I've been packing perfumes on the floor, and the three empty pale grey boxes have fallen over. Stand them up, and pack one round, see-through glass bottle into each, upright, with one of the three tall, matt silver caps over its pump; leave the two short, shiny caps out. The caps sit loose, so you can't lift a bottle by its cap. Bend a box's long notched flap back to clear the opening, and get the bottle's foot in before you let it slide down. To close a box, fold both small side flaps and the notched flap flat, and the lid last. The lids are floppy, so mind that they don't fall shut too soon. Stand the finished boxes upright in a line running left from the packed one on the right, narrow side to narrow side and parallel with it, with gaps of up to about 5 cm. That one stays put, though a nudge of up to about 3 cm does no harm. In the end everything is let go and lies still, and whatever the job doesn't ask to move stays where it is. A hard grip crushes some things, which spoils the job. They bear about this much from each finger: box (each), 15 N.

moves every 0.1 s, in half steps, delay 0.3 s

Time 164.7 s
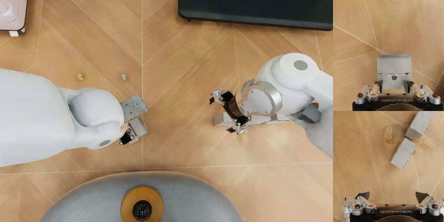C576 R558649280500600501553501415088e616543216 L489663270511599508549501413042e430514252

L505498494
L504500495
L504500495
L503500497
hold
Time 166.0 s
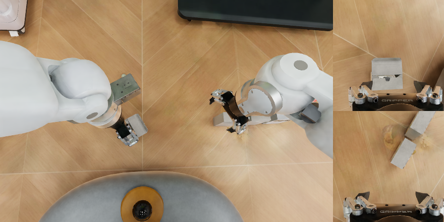C576 R558649280500600501553501415088e616543216 L494657271525596488548477415088e430512253

L513506534474498484500
L510538526488498493500
L500568518
L510566482
L518552468
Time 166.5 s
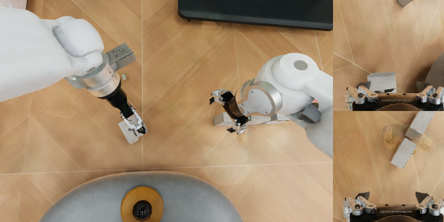C576 R558649280500600501553501415088e616543216 L499659277539587469544453423090e439523251

L511508478e483508496
L505472491e462480508
L499452502
L491454498
R470504496 L485468487
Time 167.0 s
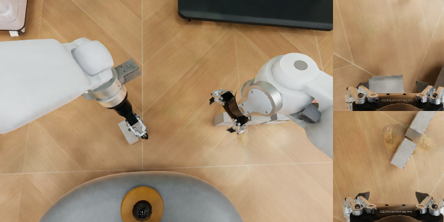C576 R558649280500600501553501415088e616543216 L501667272538587469544454423090e442531248

R441510493 L480478486
R421514486 L480484486
R448510491 L486488491
R451510491 L485490493
R444512490 L479488491
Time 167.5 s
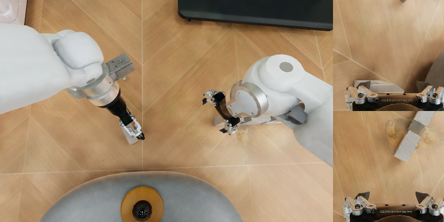C576 R549651279500600501552501415088e612546218 L497659270538587469544454423090e433523250

R422512488 L473486488
R448508491 L479490491
R451508493 L478482495502502501500
R443512494 L473470501506502502500
R424512489 L465464505507500504500
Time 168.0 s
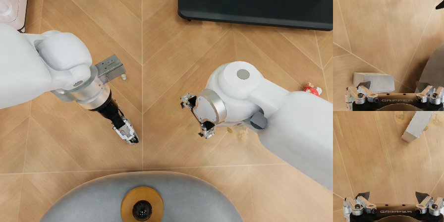C576 R534653277499600501553501415088e603551221 L493657267538587469544454423090e427519250

R448508491 L477474499
R451508493 L464490496506500505512e482466503
R443512494 L444498498511500509512e474462500
R425512490 L426500499512502510509
R450508492e462502521 L453498497508502506500
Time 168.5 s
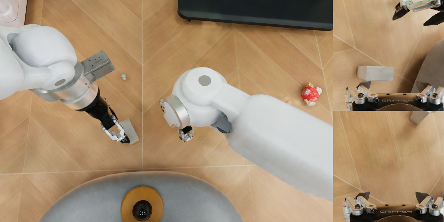C576 R522656275500600501552501415088e594555225 L487651268536589474545459421093e419511250

R453508495e462500521 L456498497508500506500
R444510498 L446498500512500507500
R424512492 L429500498514500509500
R447508495 L454500496508502506500e484474497
R451508496 L456498497508502506500e487474497
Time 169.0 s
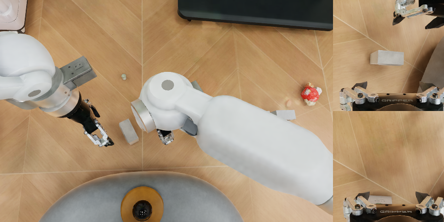C576 R507658273500600501552501415088e583557228 L473651268529594483548470417101e413505248

R443512497 L445498501512502507500
R424512492 L430500497514500509500
R448508494 L453500495508500506500
R483504499 L453498497508500506500
R503502503 L441498503512500507500
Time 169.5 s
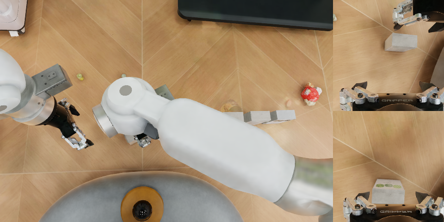C576 R491661271500600501553501415088e571559230 L459651268523597493549482415101e406500245

R503502503 L432500498512500510500
Re501490511 L458498494508500506500
Re500490513 L471498497505502504500
R505500507 L466498500506502505500
R503500503 L463500501506500505500
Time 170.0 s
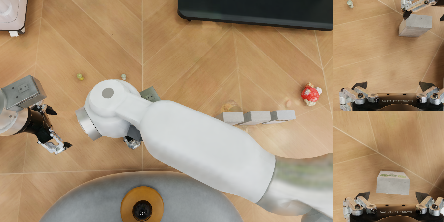C576 R488661270499600500553501415088e567560230 L447651268517599500550492414101e400496242

L472500500505500504500
L476500501
L482498500503500503500
L482498500503500503500
L483500499503500503500
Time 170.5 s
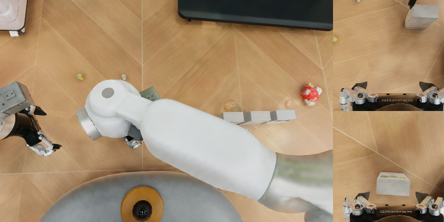C576 R488661271500600501553501415088e567559231 L440651268514599504549497413101e397495240

L480500502505500504500
L484500500
L493498499
L494500501
hold
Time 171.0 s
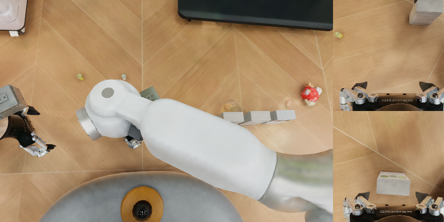C576 R488661271500600501553501415088e567559232 L436651268511599507549500413101e395494239

hold
hold
hold
hold
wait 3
R504526501500508500500
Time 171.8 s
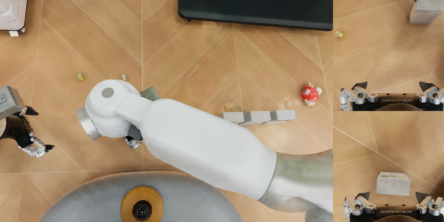C576 R488661271500600501553501415088e566559231 L436651268511599507549501413101e395494238

R508552499500514500500
R508566491497510497500
R500566490
R497538495497500500495
R501516493497500500495
R500502497500500500492
R497500497500500500492
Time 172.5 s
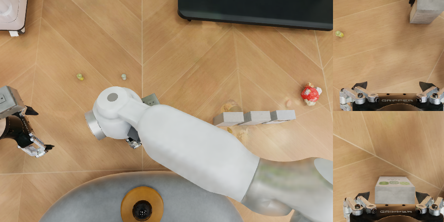C576 R490674271501600501548500412087e562562228 L436651268511599507549501413101e395494238

R497500497500500500492
R498502496500500500492
R498502496500500500492
R498500499500500500493
R497500500500500500494
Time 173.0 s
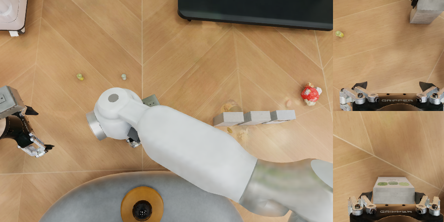C576 R490674271501600501548500412075e562562228 L436651268511599507549501413101e395494238

R497500500500500500495
R498500499500500500495
R513474503499494502506
R526450506499486502500
R553460518503476500500
R569482523503468500500e565482507
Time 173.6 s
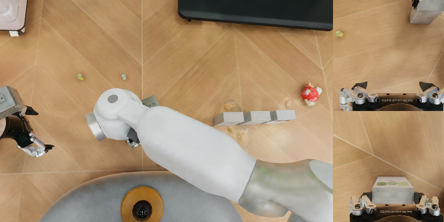C576 R490673270500600500549500413074e564562228 L436651268511599507549501413101e395494238

R555498512501478498500
R555498515501480498500
R558496514500470500500
R556498517501480498500
R558498517501480498500
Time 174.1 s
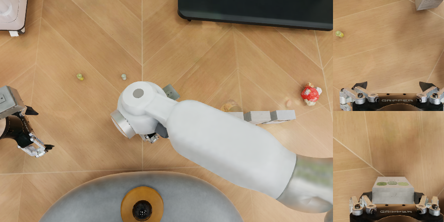C576 R501668273499600500567501426074e576558230 L436651268511599507549501413101e395494238

R560496516500470500500
R556498517501480498500
R557498519501480498500
R560496516500468500500
R556496517501478498500
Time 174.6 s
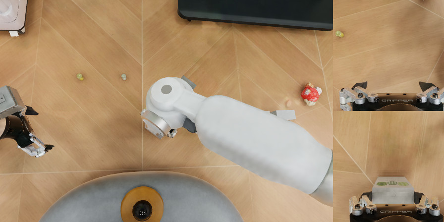C576 R516668276500600500581500442074e585554231 L436651268511599507549501413101e395494238

R560496518503480497500
R560496516500470500500
R555498515501480498500e530488491
R560498518503480497500e532488490
R561498511500472500500
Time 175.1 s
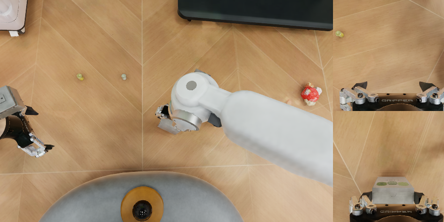C576 R527668278498600500593501464074e593549231 L436651268511599507549501413101e395494238

R555498512500482500500
R561496517501480498500
R557496516501472498500
R558498514500480497500
R548500514501484498500
